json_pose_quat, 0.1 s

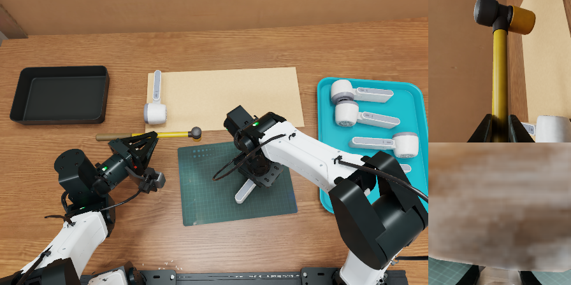R 255 -55 29, -12 -2 -99, -65 -76 10, 21. L 321 192 157, 73 -66 -19, -23 2 -97, 13. Camera 65 39 801, 35 2 -94, -1 -100 -2
{"right": {"position": [0.255, -0.055, 0.029], "rotation": [0.032, 0.936, -0.347, -0.052], "gripper": 0.021}, "left": {"position": [0.321, 0.192, 0.157], "rotation": [0.216, -0.361, 0.681, -0.599], "gripper": 0.013}}

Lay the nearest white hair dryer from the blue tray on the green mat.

{"right": {"rotation": [0.032, 0.935, -0.348, -0.052], "gripper": 0.000}, "left": {"position": [0.314, 0.184, 0.158], "rotation": [0.196, -0.333, 0.687, -0.615], "gripper": 0.000}}
